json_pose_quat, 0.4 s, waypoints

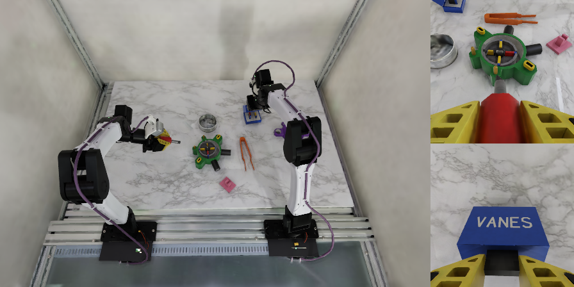R 526 -203 101, 48 8 -88, 17 -99 1, 26. L 312 168 149, 12 -87 -48, -99 -14 1, 30. Camera -171 -4 943, 51 -2 -86, -1 -100 1
{"right": {"position": [0.526, -0.203, 0.101], "rotation": [0.018, -0.965, -0.084, -0.249], "gripper": 0.026}, "left": {"position": [0.312, 0.168, 0.149], "rotation": [0.339, 0.651, -0.561, 0.383], "gripper": 0.030}}

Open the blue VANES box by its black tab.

{"right": {"position": [0.512, -0.210, 0.099], "rotation": [0.007, -0.989, -0.086, -0.124], "gripper": 0.019}, "left": {"rotation": [0.340, 0.651, -0.560, 0.384], "gripper": 0.000}}
